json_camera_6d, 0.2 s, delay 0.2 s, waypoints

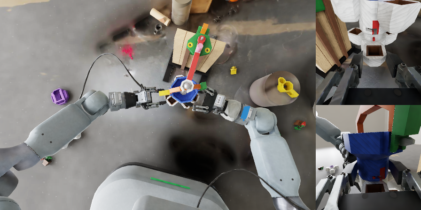R 95 -49 679, -93 -36 6, 37 -93 4, 58. L 45 -38 780, 94 -11 32, 14 99 -8, 40. Camera 967, -5 -7 -100
{"right": {"position": [0.095, -0.049, 0.679], "rotation": [-0.042, -0.056, -0.998, 0.366, -0.930, 0.037], "gripper": 0.058}, "left": {"position": [0.045, -0.038, 0.780], "rotation": [0.303, -0.119, -0.946, 0.141, 0.987, -0.079], "gripper": 0.040}}

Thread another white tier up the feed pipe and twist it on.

{"right": {"position": [0.095, -0.049, 0.679], "rotation": [-0.042, -0.056, -0.998, 0.370, -0.928, 0.037], "gripper": 0.017}, "left": {"position": [0.047, -0.037, 0.777], "rotation": [0.307, -0.114, -0.945, 0.150, 0.986, -0.071], "gripper": 0.000}}
